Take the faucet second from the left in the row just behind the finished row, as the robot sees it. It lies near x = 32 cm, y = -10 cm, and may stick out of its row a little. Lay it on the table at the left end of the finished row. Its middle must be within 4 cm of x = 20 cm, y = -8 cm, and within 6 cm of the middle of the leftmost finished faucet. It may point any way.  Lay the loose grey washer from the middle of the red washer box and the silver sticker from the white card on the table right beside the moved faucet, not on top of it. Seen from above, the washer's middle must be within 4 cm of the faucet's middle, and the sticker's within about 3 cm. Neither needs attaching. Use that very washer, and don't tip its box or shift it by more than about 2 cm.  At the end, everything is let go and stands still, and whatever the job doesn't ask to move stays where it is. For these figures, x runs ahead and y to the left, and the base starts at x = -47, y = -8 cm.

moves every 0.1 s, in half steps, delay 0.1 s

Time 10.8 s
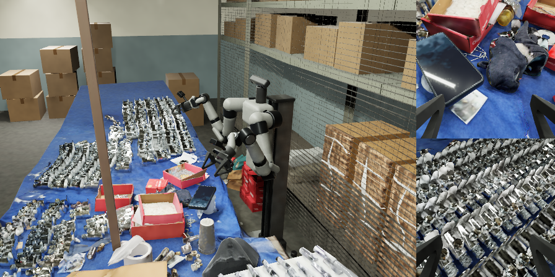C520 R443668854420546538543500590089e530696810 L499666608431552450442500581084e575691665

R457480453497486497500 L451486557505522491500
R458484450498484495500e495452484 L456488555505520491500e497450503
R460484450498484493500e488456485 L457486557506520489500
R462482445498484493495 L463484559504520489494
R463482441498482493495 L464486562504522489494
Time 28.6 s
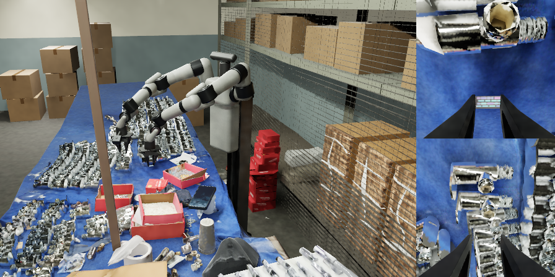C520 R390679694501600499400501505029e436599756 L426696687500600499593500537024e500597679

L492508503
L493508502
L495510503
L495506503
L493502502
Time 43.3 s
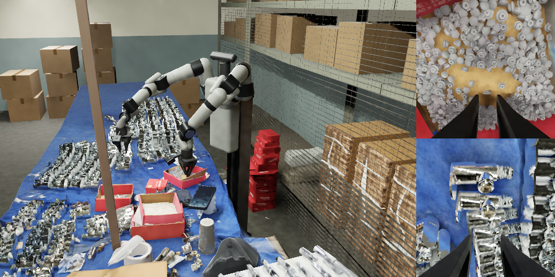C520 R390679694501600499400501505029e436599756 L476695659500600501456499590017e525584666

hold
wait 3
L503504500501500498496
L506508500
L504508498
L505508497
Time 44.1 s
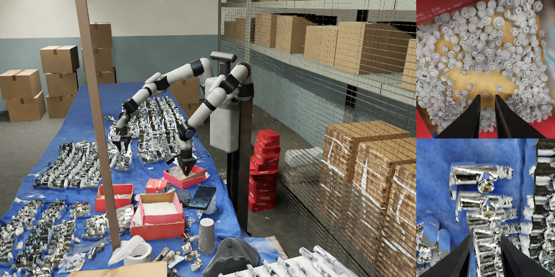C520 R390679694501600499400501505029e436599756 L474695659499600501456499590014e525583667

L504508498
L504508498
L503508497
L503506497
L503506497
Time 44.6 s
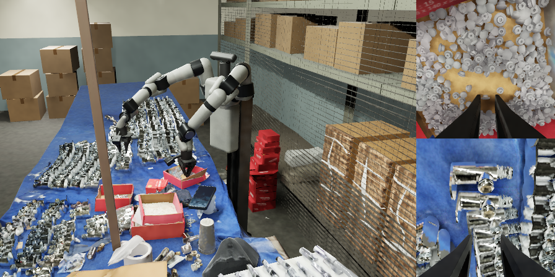C520 R390679694501600499400501505029e436599756 L475697660499600502456498590014e524584666

L503508497
L503508497
L500500500
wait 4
L500498500
L500498500500500500492
L500498497500500500492
hold
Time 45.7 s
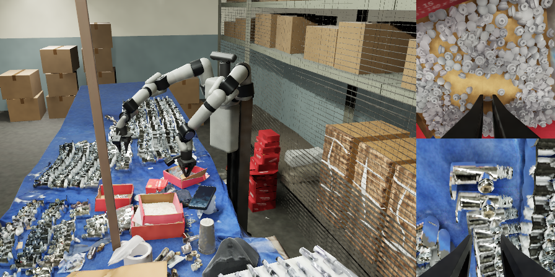C520 R390679694501600499400501505029e436599756 L475697660500600501456499590008e524585666

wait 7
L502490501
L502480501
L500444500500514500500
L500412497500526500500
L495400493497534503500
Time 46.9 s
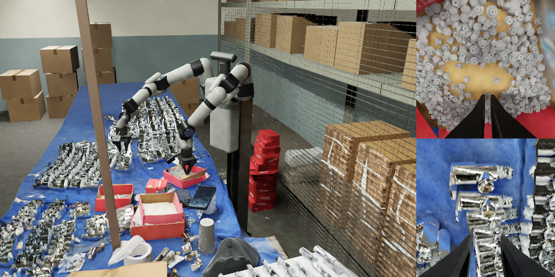C520 R390679694501600499400501505029e436599756 L476692661501600503462498593003e525581667

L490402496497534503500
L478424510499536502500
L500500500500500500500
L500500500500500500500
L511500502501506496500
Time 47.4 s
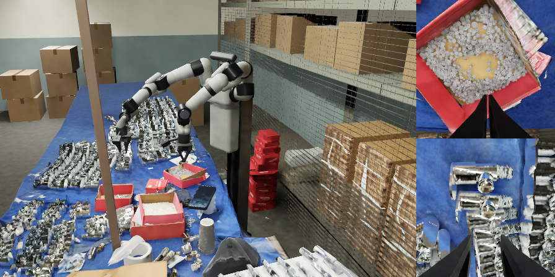C520 R390679694501600499400501505029e436599756 L472676660499600501482499598002e528571672

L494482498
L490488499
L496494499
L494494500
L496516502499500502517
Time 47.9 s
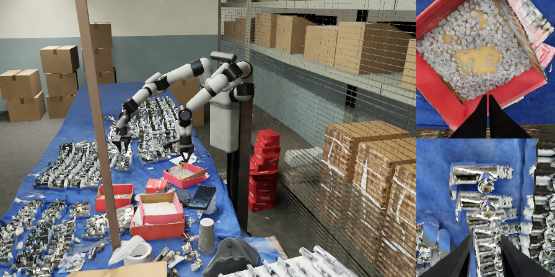C520 R390679694501600499400501505029e436599756 L475678660502600502483498599002e528572671

L495538503497500503517
L499552504499502502510
L503548503
L504534495
L501528496497500500500
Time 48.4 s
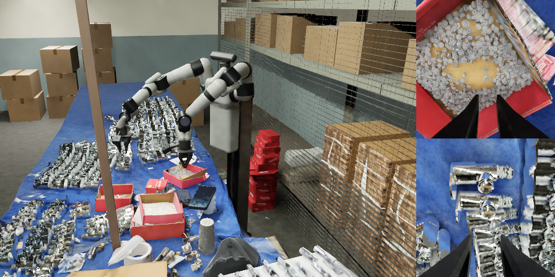C520 R390679694501600499400501505029e436599756 L473686662499600502485498599017e526576669

L501524496
L505524497
L504520495
L502516494496500502500
L502514494
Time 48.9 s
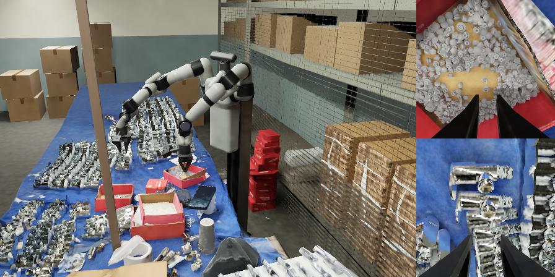C520 R390679694501600499400501505029e436599756 L472691662498600501485498599017e524579669

L505514497e490504502
L505516497
L501510498
hold
hold
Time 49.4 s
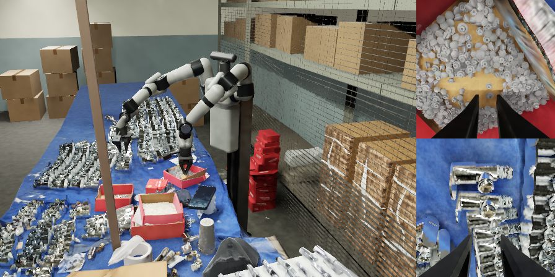C520 R390679694501600499400501505029e436599756 L473694661498600500486500599017e523581669

hold
hold
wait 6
L501504498500498497500
L503508497500498494500
L504508498
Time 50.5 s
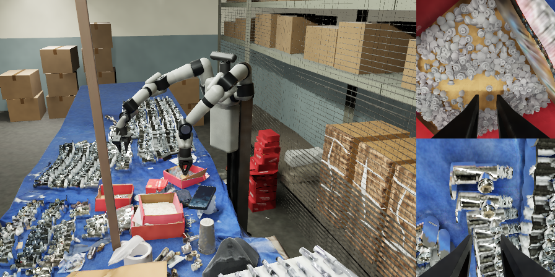C520 R390679694501600499400501505029e436599756 L473695661499600500484500599017e523581669

L503504500
L501502498
L501502498
L503502500
L503502500
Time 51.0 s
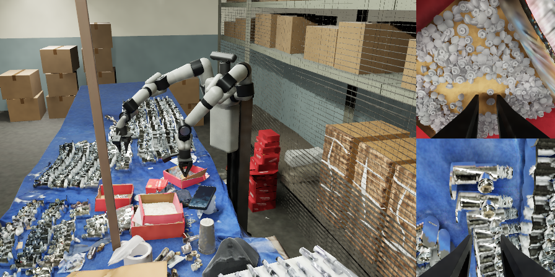C520 R390679694501600499400501505029e436599756 L473696661500600500484500599017e521583669

L501504498
L501504498
L501504498
L501504498
L502504501
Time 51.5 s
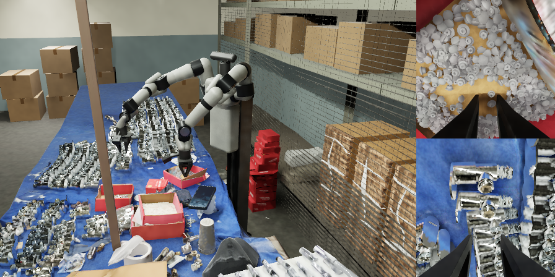C520 R390679694501600499400501505029e436599756 L473697661500600500483500599017e521583668

L502506501
L500500500
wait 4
L500498500
L503498497
L505498494
L508498491
L510498488
L513498488
L515498486
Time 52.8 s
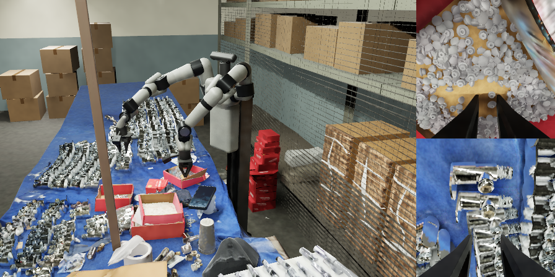C520 R390679694501600499400501505029e436599756 L473697661500600501484499599017e521583668

L515498486
L512498489
L509498492
L509498492
L505498494
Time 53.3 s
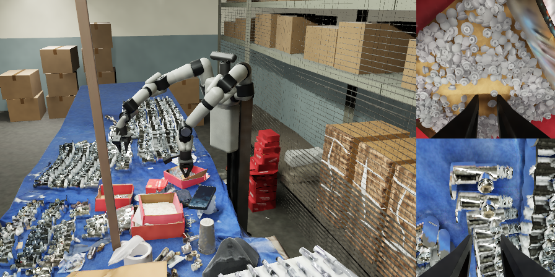C520 R390679694501600499400501505029e436599756 L474697659500600500484500599018e522583668

hold
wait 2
L502496501
L503494503
L506494505
L503494505
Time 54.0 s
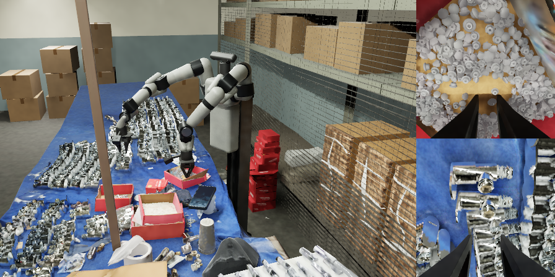C520 R390679694501600499400501505029e436599756 L476697658501600500484500599018e523583668

L500496503
L497496503
L496498502
L495500503
L495502503
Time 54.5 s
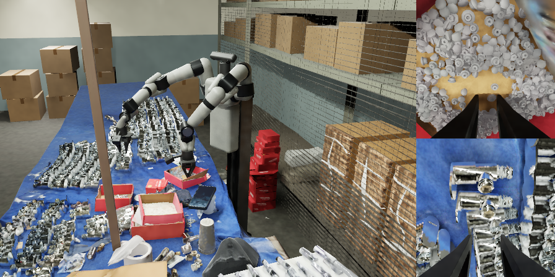C520 R390679694501600499400501505029e436599756 L477697659501600500484500599018e523582668

L494502500
L494502500
L495504503
L500500500
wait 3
L498500499500500500490
L498500499500500500490
L500502500500500500494
hold
hold
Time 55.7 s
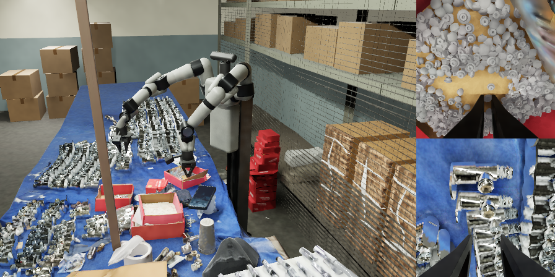C520 R390679694501600499400501505029e436599756 L477697659501600500484500599007e523582668

hold
L502500501
L503498500
L503496497
L503494497
L501494496
L501494496
L500494497
L498494499
L500496500
hold
L500496500
L499494502
L499492502
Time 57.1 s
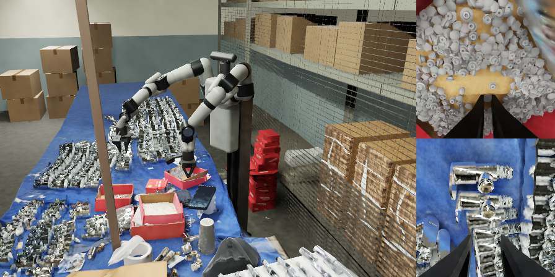C520 R390679694501600499400501505029e436599756 L477697658501600500484500599007e524582668

L497492503
L497494503
L497496503
L497496503
L497496503
L497496503
L497496503
L497498503
L497498503
hold
L499490502
L500482500
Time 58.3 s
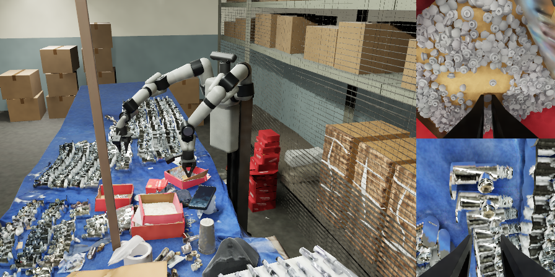C520 R390679694501600499400501505029e436599756 L477696658501600500484500599007e524581668

L500468500
L498460499
L498442499500510500500
L497428500500520500500
L486424501497528503500
